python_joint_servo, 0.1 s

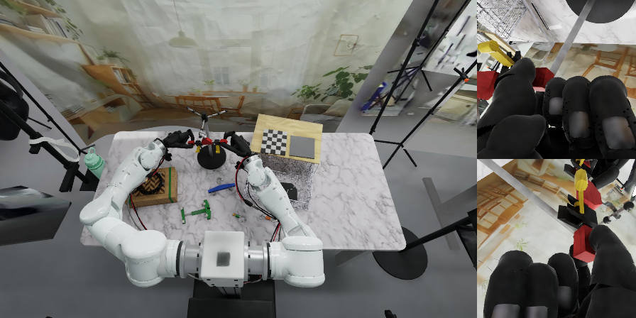R joints -70 -75 57 -88 -14 1 -6, 553 41 315, 15 97 21, -99 15 1, 14, tips 6 -130 191, 20 -144 183, 11 -119 113, 15 -111 103, 21 -115 97. L joints 37 -36 -24 -72 -6 -23 -5, 580 197 256, -5 -85 -53, 100 -6 0, 14, tips -20 144 197, -16 155 197, -11 118 119, -7 115 105, 2 117 92. Camera -141 -50 1289, 52 2 -85, 2 -100 -1
right.servo_j([-1.213, -1.311, 0.998, -1.540, -0.243, 0.013, -0.103])
right.gripper.move(0.014)
right.move_thumb(0.006, -0.130, 0.191)
right.move_index(0.020, -0.144, 0.183)
right.move_middle(0.011, -0.119, 0.113)
right.move_ring(0.015, -0.111, 0.103)
right.move_little(0.021, -0.115, 0.097)
left.servo_j([0.650, -0.620, -0.425, -1.262, -0.103, -0.404, -0.090])
left.gripper.move(0.014)
left.move_thumb(-0.020, 0.144, 0.197)
left.move_index(-0.016, 0.155, 0.197)
left.move_middle(-0.011, 0.118, 0.119)
left.move_ring(-0.007, 0.115, 0.105)
left.move_little(0.002, 0.117, 0.092)

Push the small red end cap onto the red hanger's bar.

right.servo_j([-1.215, -1.305, 1.005, -1.544, -0.241, 0.014, -0.104])
right.gripper.move(0.000)
right.move_little(0.021, -0.115, 0.096)
left.servo_j([0.650, -0.620, -0.425, -1.261, -0.103, -0.404, -0.088])
left.gripper.move(0.003)
left.move_thumb(-0.021, 0.144, 0.197)
